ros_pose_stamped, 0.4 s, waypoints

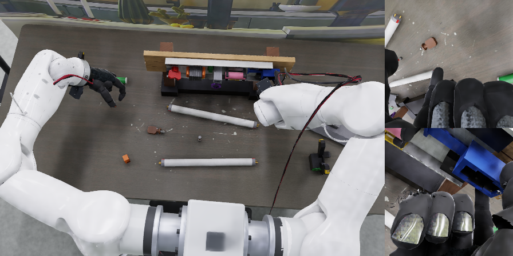R 529 -197 232, 97 -23 -1, 1 -2 100, 21, tips 7 -139 202, 6 -166 193, 2 -128 109, 15 -127 98, 24 -125 89. L 415 331 186, -67 -46 -59, 72 -17 -68, 49, tips -27 129 196, -17 186 192, -18 123 105, -6 123 92, 0 126 80. Camera -41 48 1253, 34 1 -94, 7 -100 1
right_pose: {position: {x: 0.5294, y: -0.1968, z: 0.2324}, orientation: {x: 0.560, y: 0.439, z: 0.441, w: 0.547}}
right_gripper: {position: 0.0212}
right_thumb: {thumb_x: 0.0066, thumb_y: -0.1389, thumb_z: 0.2018}
right_index: {index_x: 0.0063, index_y: -0.1657, index_z: 0.1929}
right_middle: {middle_x: 0.0023, middle_y: -0.1283, middle_z: 0.1094}
right_ring: {ring_x: 0.0151, ring_y: -0.1272, ring_z: 0.0979}
right_little: {little_x: 0.0243, little_y: -0.1251, little_z: 0.0894}
left_pose: {position: {x: 0.4151, y: 0.3308, z: 0.1862}, orientation: {x: -0.623, y: -0.637, z: 0.446, w: 0.086}}
left_gripper: {position: 0.0491}
left_thumb: {thumb_x: -0.0272, thumb_y: 0.1285, thumb_z: 0.1963}
left_index: {index_x: -0.0166, index_y: 0.1858, index_z: 0.1923}
left_middle: {middle_x: -0.0182, middle_y: 0.1227, middle_z: 0.1048}
left_ring: {ring_x: -0.0061, ring_y: 0.1230, ring_z: 0.0925}
left_little: {little_x: -0.0003, little_y: 0.1260, little_z: 0.0801}

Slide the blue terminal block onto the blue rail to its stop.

right_pose: {position: {x: 0.5288, y: -0.1781, z: 0.2326}, orientation: {x: 0.560, y: 0.440, z: 0.442, w: 0.545}}
right_gripper: {position: 0.0000}
right_thumb: {thumb_x: 0.0065, thumb_y: -0.1392, thumb_z: 0.2016}
right_index: {index_x: 0.0063, index_y: -0.1658, index_z: 0.1930}
left_pose: {position: {x: 0.4152, y: 0.3308, z: 0.1861}, orientation: {x: -0.623, y: -0.637, z: 0.445, w: 0.086}}
left_gripper: {position: 0.0502}
left_thumb: {thumb_x: -0.0270, thumb_y: 0.1283, thumb_z: 0.1963}
left_index: {index_x: -0.0163, index_y: 0.1854, index_z: 0.1922}
left_ring: {ring_x: -0.0060, ring_y: 0.1230, ring_z: 0.0926}
